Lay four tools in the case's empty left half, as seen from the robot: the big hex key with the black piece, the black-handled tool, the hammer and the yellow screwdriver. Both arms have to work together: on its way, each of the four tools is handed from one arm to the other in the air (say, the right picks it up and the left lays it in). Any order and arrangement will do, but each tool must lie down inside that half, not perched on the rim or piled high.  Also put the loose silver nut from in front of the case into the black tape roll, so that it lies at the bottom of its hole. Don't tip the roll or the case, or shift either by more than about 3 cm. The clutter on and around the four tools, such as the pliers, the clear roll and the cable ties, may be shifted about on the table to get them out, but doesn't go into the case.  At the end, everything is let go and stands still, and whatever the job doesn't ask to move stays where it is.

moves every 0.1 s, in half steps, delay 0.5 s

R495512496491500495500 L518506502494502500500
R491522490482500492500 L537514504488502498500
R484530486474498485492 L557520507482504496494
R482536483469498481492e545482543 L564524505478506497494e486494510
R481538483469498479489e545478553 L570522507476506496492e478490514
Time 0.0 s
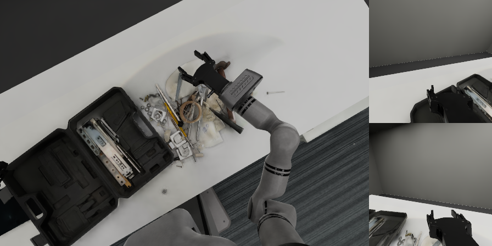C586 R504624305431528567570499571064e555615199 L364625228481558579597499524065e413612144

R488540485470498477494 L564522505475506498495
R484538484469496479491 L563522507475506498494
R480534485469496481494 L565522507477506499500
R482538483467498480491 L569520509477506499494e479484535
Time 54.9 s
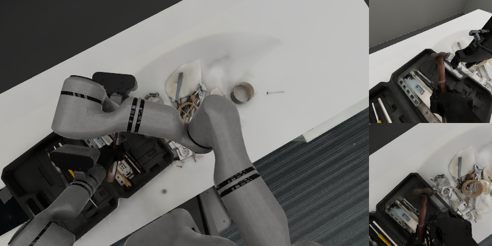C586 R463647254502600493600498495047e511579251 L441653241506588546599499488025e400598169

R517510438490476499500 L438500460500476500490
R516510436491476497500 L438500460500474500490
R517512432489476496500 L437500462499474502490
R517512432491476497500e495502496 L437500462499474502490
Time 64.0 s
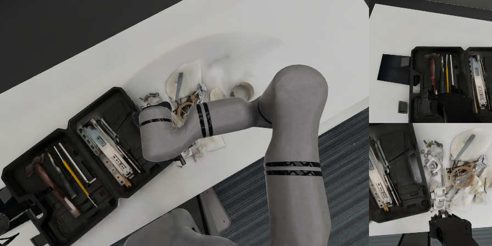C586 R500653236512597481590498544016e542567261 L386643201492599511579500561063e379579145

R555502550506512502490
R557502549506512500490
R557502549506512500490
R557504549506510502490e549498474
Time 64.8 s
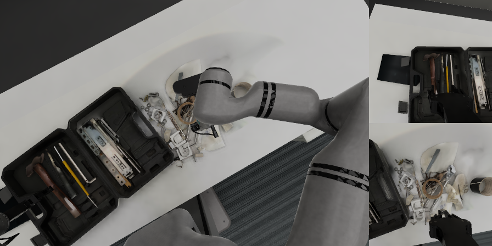C586 R520653257507599487594498533016e565561257 L386643201492599511579500561063e379579145

R558504545504512501490
R556506547506510502490
R556506547506510502490
R557508545504512501490
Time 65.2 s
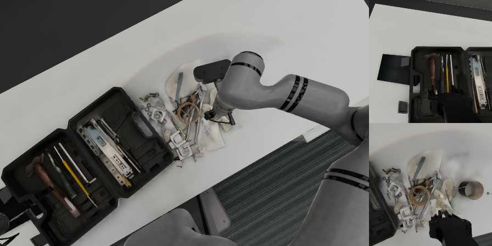C586 R531653267504599491596498527016e573560252 L386643201492599511579500561063e379579145

R554512546504512501490
R533510526504508501490
R526510522504506501490
R528512524502506501490
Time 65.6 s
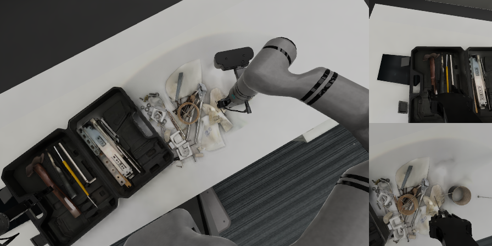C586 R542654276502600494598499521016e579558248 L386643201492599511579500561063e379579145

R531512526502508501490
R516510514
R515510512502502501490
R515510512502502501490
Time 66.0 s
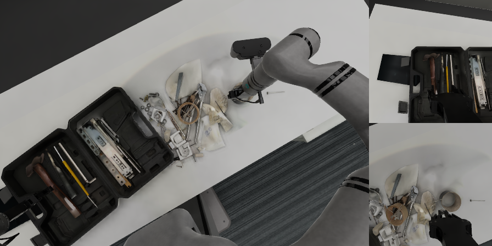C586 R550656284501600497599500515016e581558247 L386643201492599511579500561063e379579145

R515508512
R513508511502504501490
R508506507e501514496
R508506507
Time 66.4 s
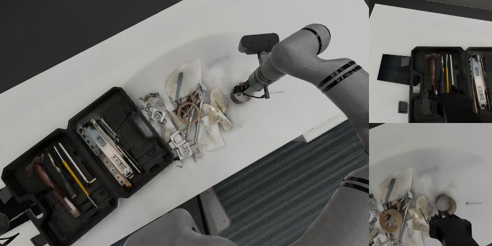C586 R555657288500600499599500512016e581559246 L386643201492599511579500561063e379579145

R513510505
R513508506500502500490
R505506504
hold
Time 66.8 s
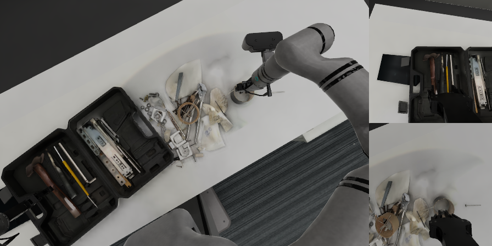C586 R558658291500600500600500510016e581560246 L386643201492599511579500561063e379579145

hold
hold
hold
hold
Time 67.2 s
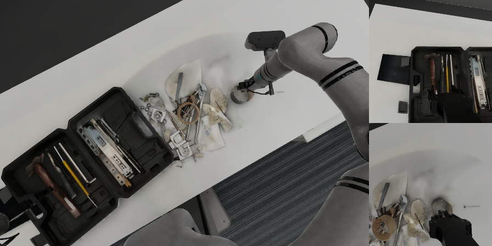C586 R560659292500600500600500509016e581562246 L386643201492599511579500561063e379579145

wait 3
R504518499
R504536499
R503544497
R499540497
R499530497
R499524497
R500512500500500500514
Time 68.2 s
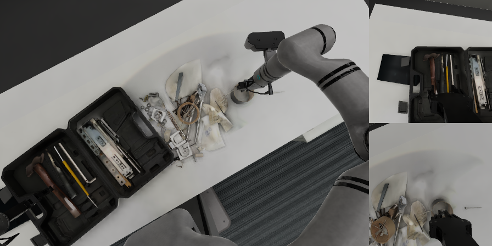C586 R560662293500600501600500509016e580564246 L386643201492599511579500561063e379579145

R499504497500500500506
hold
hold
R502482501
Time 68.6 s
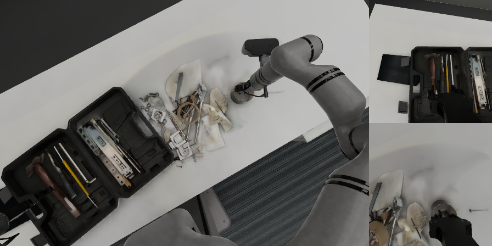C586 R560669292500600500600500509016e579568246 L386643201492599511579500561063e379579145

R502464501
R502448501
R503440499
R507436492500502500527
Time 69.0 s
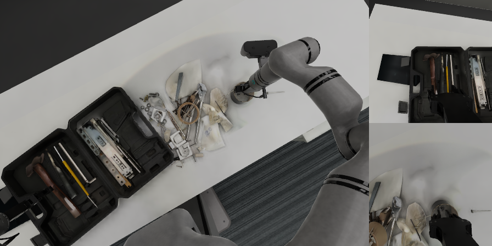C586 R560670292500600500600500509022e579568246 L386643201492599511579500561063e379579145

R510438484500502500527
R512446483498500499534
R511454487501500498520
R504474493501500498511
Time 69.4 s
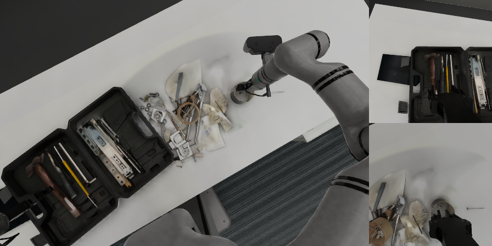C586 R560663292500600500600500509022e581564245 L386643201492599511579500561063e379579145

R503490497
hold
hold
hold
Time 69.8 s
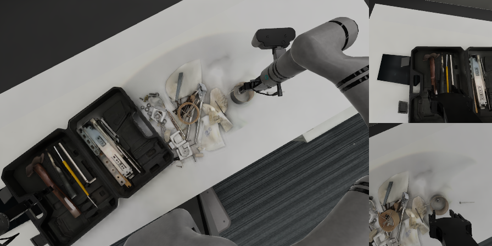C586 R561651289499600500600500509058e584557243 L386643201492599511579500561063e379579145

hold
hold
hold
hold
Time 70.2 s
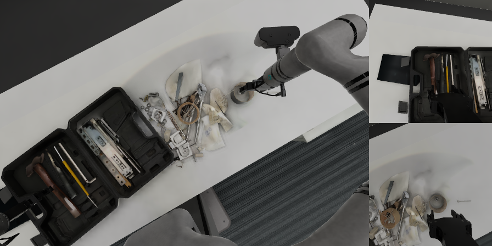C586 R562649289500600500600500509064e585555243 L386643201492599511579500561063e379579145

hold
hold
hold
hold
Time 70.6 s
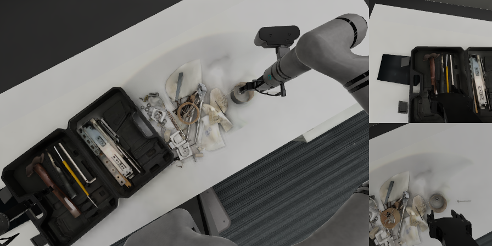C586 R562649289500600500600500509064e585555243 L386643201492599511579500561063e379579145

hold
hold
hold
hold
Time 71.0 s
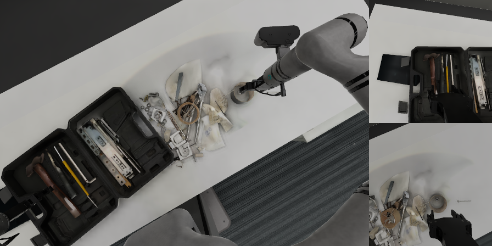C586 R562649289500600500600500509064e585555243 L386643201492599511579500561063e379579145

done
